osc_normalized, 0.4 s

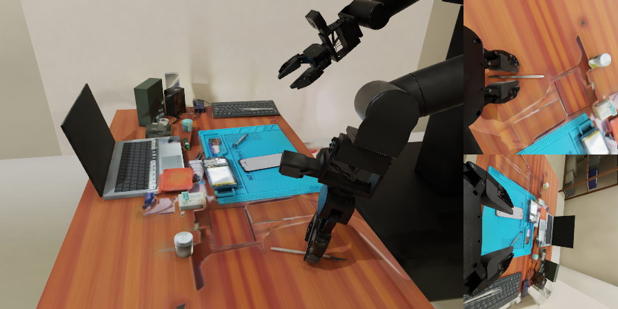R 277 -228 209, 82 12 -57, 16 -99 2, 82. L 336 284 16, 24 -9 -97, -34 -94 0, 23. Camera 571 820 555, -11 -87 -48, -99 13 -1

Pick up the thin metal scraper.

[0.000, 0.000, 0.000, 0.000, 0.000, 0.000, -1.00, 0.001, 0.007, -0.023, 0.003, 0.003, 0.001, 0.47]
